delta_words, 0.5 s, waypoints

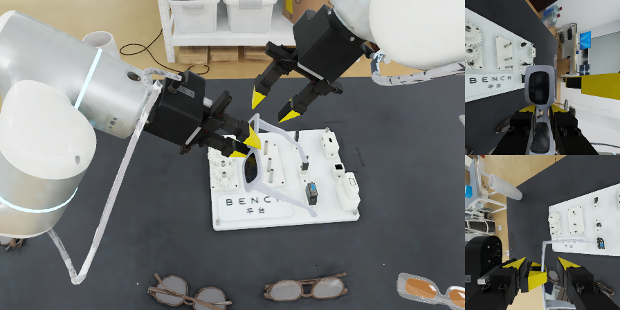R 60 411 452, -53 85 0, 85 53 -2, 47. L 28 454 408, 84 55 0, 54 -84 1, 20. Camera 685, 0 76 65, 100 0 0

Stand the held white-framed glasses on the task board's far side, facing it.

R left 20 down 35 near 4 tipnear 2 cw 2 tipleft 2 close 27 L right 0 close 20
